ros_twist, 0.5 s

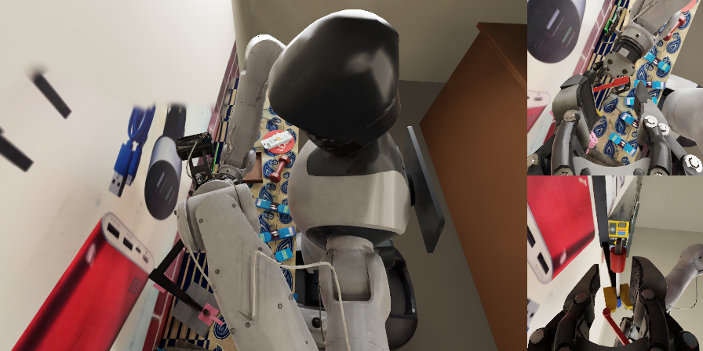R 346 94 393, 21 98 2, -98 21 0, 32. L 309 62 549, 27 -66 -70, -92 -39 1, 37. Camera 168 380 1055, 5 -57 -82, -100 -9 0

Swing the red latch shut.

right_twist: {linear: {x: -0.002, y: -0.052, z: -0.001}, angular: {x: 0.00, y: 0.00, z: 0.00}}
right_gripper: {position: 0.032}
left_twist: {linear: {x: -0.008, y: -0.077, z: -0.016}, angular: {x: 0.03, y: 0.01, z: 0.06}}
left_gripper: {position: 0.036}
